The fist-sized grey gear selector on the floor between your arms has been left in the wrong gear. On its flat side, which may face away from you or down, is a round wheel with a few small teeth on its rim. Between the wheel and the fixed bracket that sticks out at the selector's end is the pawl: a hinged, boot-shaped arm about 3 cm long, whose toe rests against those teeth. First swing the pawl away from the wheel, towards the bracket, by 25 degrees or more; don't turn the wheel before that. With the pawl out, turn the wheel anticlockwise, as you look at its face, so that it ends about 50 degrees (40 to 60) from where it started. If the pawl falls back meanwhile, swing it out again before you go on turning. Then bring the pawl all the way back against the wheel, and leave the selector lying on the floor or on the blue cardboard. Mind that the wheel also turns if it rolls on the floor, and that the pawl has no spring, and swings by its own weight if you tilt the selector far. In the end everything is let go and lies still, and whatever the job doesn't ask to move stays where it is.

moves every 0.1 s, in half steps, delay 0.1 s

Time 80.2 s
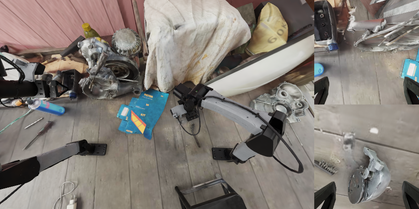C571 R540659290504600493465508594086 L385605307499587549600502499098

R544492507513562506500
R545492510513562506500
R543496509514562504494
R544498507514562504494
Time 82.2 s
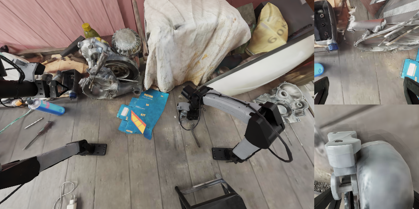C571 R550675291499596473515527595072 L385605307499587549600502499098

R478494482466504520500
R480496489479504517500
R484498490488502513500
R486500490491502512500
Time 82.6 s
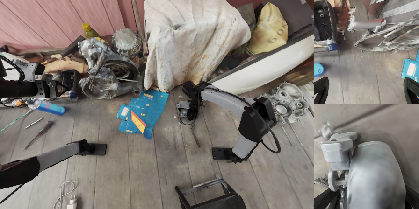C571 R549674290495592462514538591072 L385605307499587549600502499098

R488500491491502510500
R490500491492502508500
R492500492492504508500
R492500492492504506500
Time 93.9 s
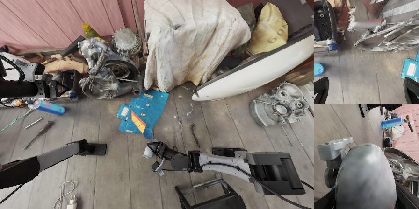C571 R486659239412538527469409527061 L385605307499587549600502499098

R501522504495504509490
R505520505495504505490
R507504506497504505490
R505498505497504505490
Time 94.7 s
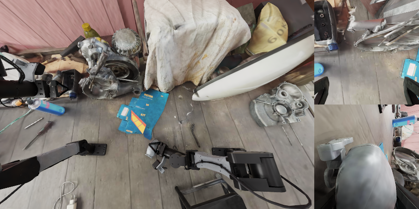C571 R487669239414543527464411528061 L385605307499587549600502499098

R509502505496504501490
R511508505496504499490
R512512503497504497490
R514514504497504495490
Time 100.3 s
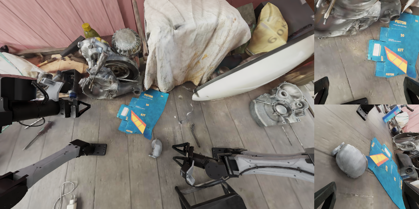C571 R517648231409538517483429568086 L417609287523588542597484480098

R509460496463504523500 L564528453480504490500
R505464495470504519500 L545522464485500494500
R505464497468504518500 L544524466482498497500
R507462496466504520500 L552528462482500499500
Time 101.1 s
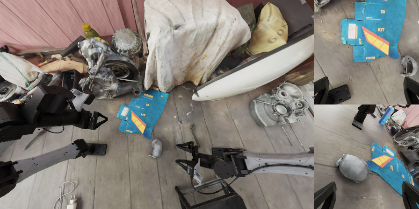C571 R521642231406531512493446584086 L435615274530592523593477472097

R511462497463502521500 L566536464484502504500
R507464496470502519500 L548530475489498503500
R507466496469502517500 L545532477488496505500
R509468496467502516500 L555534473490498508500
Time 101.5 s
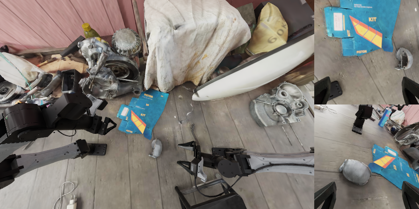C571 R523639231404528510497458591086 L445619268530594515592476469094

R509460496463502521500 L566540468487502509500
R507464498468502518500 L547532477492498508500
R507468496469500517500 L547530477494496507500
R509468496466500518500 L555532473494498507500
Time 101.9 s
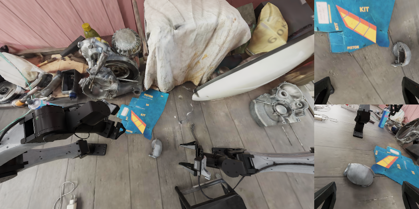C571 R524636231403524508500470595086 L454625263526596508592478467094

R511464497464500519500 L566540470493500511500
R507470496469500517500 L551530480495498509500
R507470496469500517500 L555524481498498506500
R510470494467500516500 L565518482501498504500
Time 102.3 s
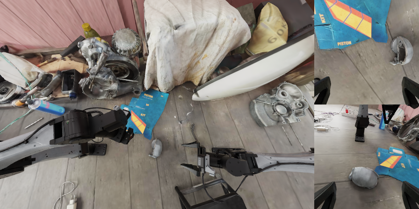C571 R526633232402520506502483598086 L463633257519598502592483465094

R514466495464500517500 L577524475498500506500
R509468496469500515500 L558518484
R509470498469500515500 L558520484501496504500
R509470496467498516500 L567518481501498502500
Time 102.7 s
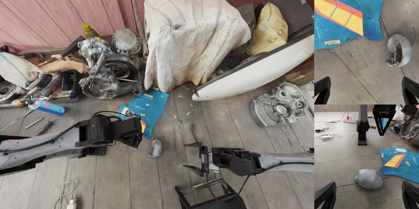C571 R528631232401517504503496600086 L471638253513599500592488464094

R511464497464498519500 L581530476502500507500
R509472496469498515500 L560524483
R510474494469498515500 L560524485503498505500
R510472494467498514500 L567524483503498505500
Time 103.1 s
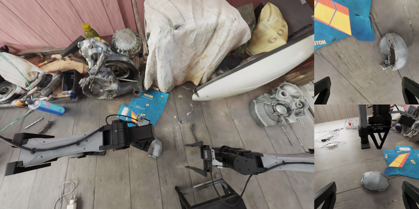C571 R529628232401512502503509600086 L481644249508600498592492462094

R512470495465498515500 L574532478504498507500
R509472496469498515500 L555532481504498509500
R509474496472498513500 L545524485504496507495
R509476498476498512500 L542516490505496505495
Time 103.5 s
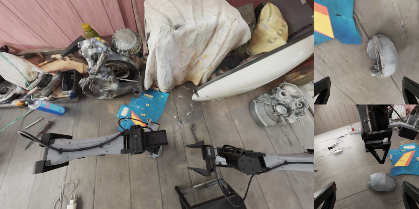C571 R531625232400506501502522597086 L491650246503600498592496461091

R507478498478498513500 L542516490503498503500
R507478498480498511500 L534518490503498505500
R505480497483498510500 L527514493503498505500
R505476497485498510500 L525510492
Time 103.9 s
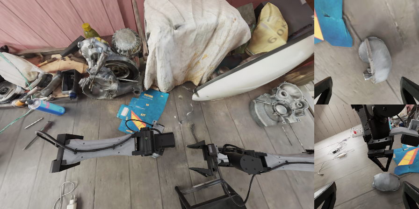C571 R532625232400505500502530595086 L496653244501600498592499461089

R504478499485498510500 L522508494503498503500
R504478499487498511500 L520508493
R504480499487498509500 L520510493505498503500
R505480497487498509500 L520510493
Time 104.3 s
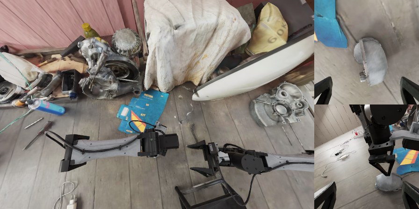C571 R533624232400504500501534594086 L498655243500600498592500461089

R505480497489498510500 L516508496
R502480499491500510500 L511504499
R502482499494500509500 L508502500
R502482499495500509500 L508500500
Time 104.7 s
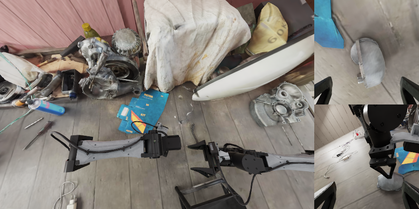C571 R533624232400503499501536593086 L500656243499600499592501461089

R502480501495500509500 L506502500
R502480501495500509500 L506502500
R502478501495500509500 L506502500
R502478499495500509500 L506502500
R502478499495500509500 L506502500
R502478501495500509500 L506502500
R502480501495500509500 L506502500
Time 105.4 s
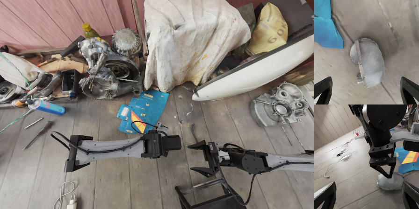C571 R533624232400503499501536593086 L500656243499600499592501461089

R502480501495500509500 L504502499
R502480499495500509500
R502480499495500509500
R502480501495500509500
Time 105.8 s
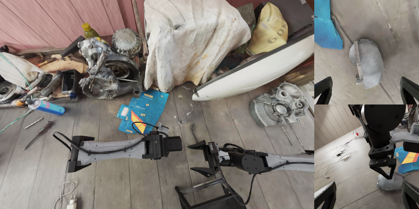C571 R533624232400503499501536593086 L501656243498600500592502462089

R502480501495500509500
R502480501495500509500
R502480499495500509500 L508518500498490508500
R502480499495500509500 L515536500496478514500
R502480501495500509500 L515556498496472515493
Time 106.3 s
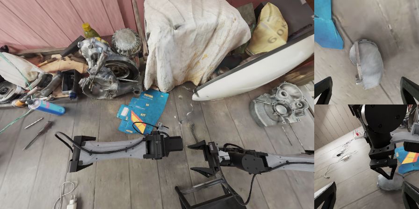C571 R533624232400503499501536593086 L502658243495600500594505465089

R502480501495500509500 L509560498496470515493
R502480501495500509500 L503540497495476511500
R502480499495500509500 L503528497497484503500
R502480499495500509500 L501524496496490499500
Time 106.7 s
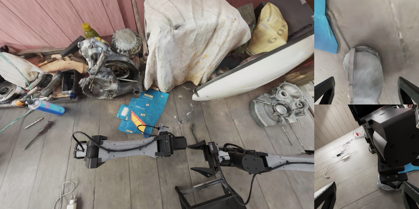C571 R533624232400503499501536593086 L503667244487599499596513476083

R502480501495500509500 L497526495496494501500
R502480501495500509500 L489530495495496503500
R502480501495500509500 L489530495495498503500
R501480498495500509500 L487530494495498503500
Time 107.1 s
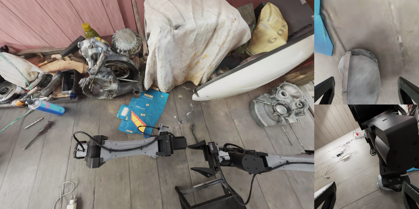C571 R533624232400503499501536593086 L504670244488599499597511478083

R502480499495500509500 L487528494
R502480501496500507500 L487526494495498503500
R502480501496500507500 L487520494
R502480501495500509500 L489512495
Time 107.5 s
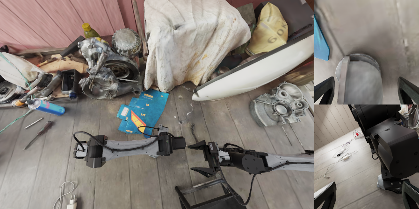C571 R533624232400504499501536593086 L503673244488599499597511479083

R501476498495500509500 L489510495
R501478498495500509500 L491508494
R502476501495500509500 L491508494
R502476501495500509500 L491508494
R502476501495500509500 L491506494
R501476498495500509500 L491508495
R501476498495500509500 L491506494
R502476501495500509500 L491506494
R502476501495500509500 L491508494
R502476501495500509500 L491508494
R501476498495500509500 L491508495
R501476498495500509500 L491508494
R502476501495500509500 L501496498498500499486
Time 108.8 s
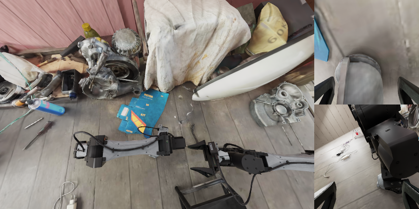C571 R533624232400504499501536593086 L503673244488599499597512479083

R502476501495500509500 L510486503502500494486
R502476501495500509500 L512486503500500494460
R501476498495500509500 L510488503500500494460
R501476498495500509500 L506492502499500496460
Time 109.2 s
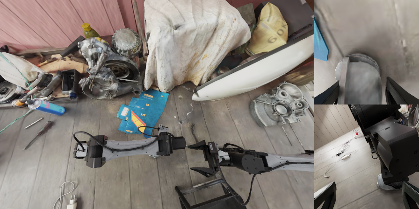C571 R533625232400504499501536593086 L504673244489599500597511479048

R502476501495500509500 L506492502499500496460
R502476501495500509500 L506492502499500496460
R502476501495500509500 L506492502499500496460
R501476498495500509500 L506492502
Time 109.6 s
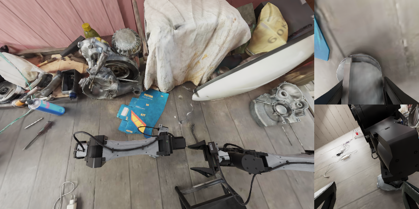C571 R533625232400504499501536593086 L503673244488599500597511479045

R501476498495500509500 L506492502
R502476501495500509500 L506492502
R502476501495500509500 L506492502
R502476501495500509500 L506492502
R501476498495500509500 L506492502
R501476498495500509500 L506492502
R502476501495500509500 L506492502
R502476501495500509500 L506492502
R502476501495500509500 L504494499
R501476498495500509500 L504494499
R501476498495500509500 L504494499
R502476501495500509500 L504494499
R502476501495500509500 L495470497498500501490
R502476501495500509500 L486444492495500505490
R501476498495500509500 L488436491496510491490
R501476498495500509500 L495446488497520474490
R502476501495500509500 L489446489499528467490
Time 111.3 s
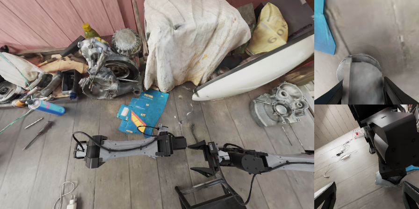C571 R533625232400504499501536593086 L504668244493600500597507477045

R502476501495500509500 L477434486501534465490
R502476501495500509500 L477432484503538464490
R501476498495500509500 L478438482505538466490
R501476498495500509500 L477446479509540467490
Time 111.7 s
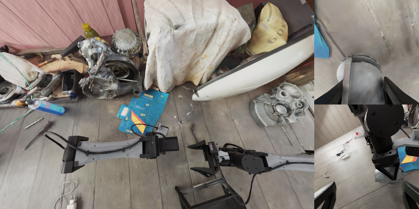C571 R533625232400504499501536593086 L504659243515599502592487463045

R502476501495500509500 L477452479511540468490
R502476501495500509500 L477452479513538466490
R502476501495500509500 L478450482513538466490
R501476498495500509500 L478448482516538465490
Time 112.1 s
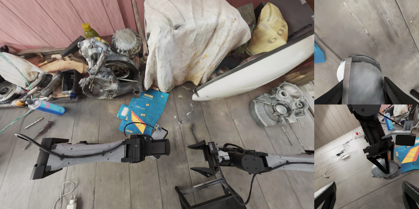C571 R533625232400504499501536593086 L503652240535594503580472447045

R501476498495500509500 L480450482518536465490
R502476501495500509500 L480452480518536465490
R502476501495500509500 L480454482520536464490
R502476501495500509500 L479456484522534464490
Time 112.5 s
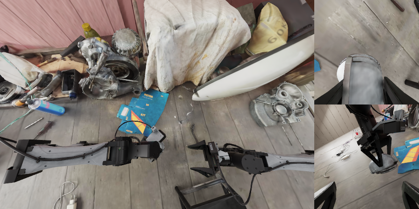C571 R533625232400504499501536593086 L502644238555584504564461433045

R501476498495500509500 L480456482524532465490
R501476498495500509500 L480456480526532464490
R502476501495500509500 L482456483526530464490
R502476501495500509500 L481456485528528464490
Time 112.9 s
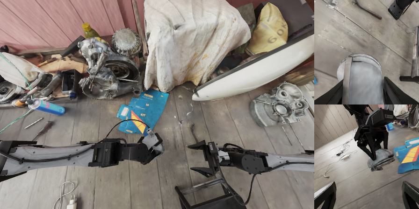C571 R533625232400504499501536593086 L500638236571570503545458421045

R502476501495500509500 L481456487531526463490
R501476498495500509500 L481458485531526463490
R501476498495500509500 L479460486533524463490
R502476501495500509500 L481460487535522462490
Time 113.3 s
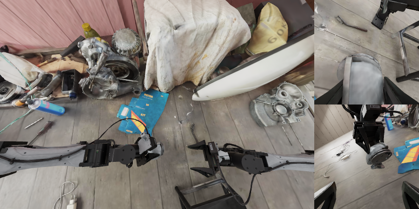C571 R533625232400504499501536593086 L498632234585553503527461412045

R502476501495500509500 L479460484535520462490
R485474502495500511500 L479460484535518462490
R470472502495500511500 L479460486535516462490
R460476504495500509500 L481460487537512462490
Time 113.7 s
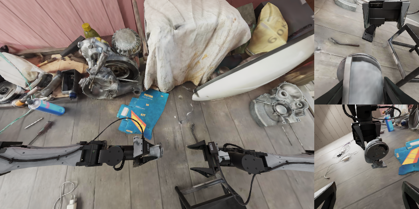C571 R531624232400502499500537593086 L496626232595532502512471405045

R458470503495500509500 L479462486537510462490
R457454505494498515500 L479464486537508462490
R453440504495498517500 L478464490537506462490
R453432504495498519500 L478466490537504462490
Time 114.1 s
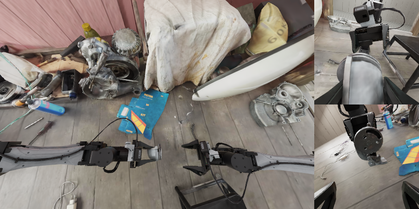C571 R525627233400505500502537593086 L495621231599513501503483402045

R454432502495498519500 L478470490537502462490
R468436502495498519500 L484486490529502477490
R469438500495498519500 L491516494519500497490
R469444500495498517500 L493528494513500506490
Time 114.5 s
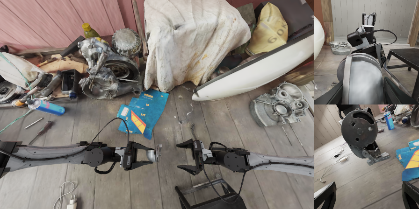C571 R519626234400504499501538593086 L492615230600493500500496400045

R467446501496500515500 L493522494509500505490
R471446501496500515500 L493520494507502506490
R473444501495500517500 L495520495505502505490
R475444502495500517500 L495520495505502505490
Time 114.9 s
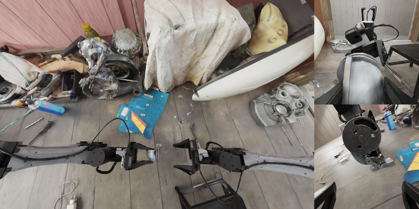C571 R516626234400505499501538593086 L492618230600495500500499400045

R475446502495500517500 L493516494
R475444502495500517500 L493518494505502505490
R481444501496500515500 L493516494505502505490
R485444500498500516500 L493512494
